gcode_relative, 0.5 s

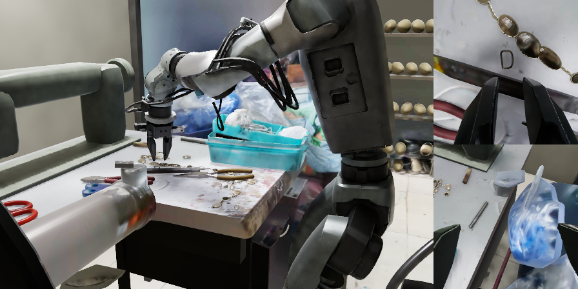R 312 -262 219, 73 35 -59, 43 -90 -1, 82. L 343 92 34, 16 -17 -97, -69 -72 1, 19. Camera -154 808 311, 43 -86 -28, -90 -44 0

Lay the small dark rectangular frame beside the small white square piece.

T2 G91 G1 X-0.1 Y-0.9 Z0.0 A0.1 B-0.1 C0.2 S19.6
